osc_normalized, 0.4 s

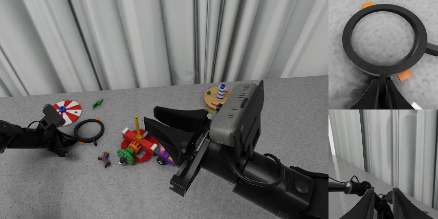R 207 -42 399, 60 80 2, 80 -60 -5, 19. L 461 229 15, 41 -49 -77, -77 -64 0, 7. Camera 2 -30 654, 66 -7 -75, -10 -99 0

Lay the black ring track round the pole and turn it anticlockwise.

[0.129, -0.146, -0.285, -0.283, 0.123, -0.123, 0.62, -0.001, -0.006, 0.178, 0.004, 0.011, 0.015, 1.00]
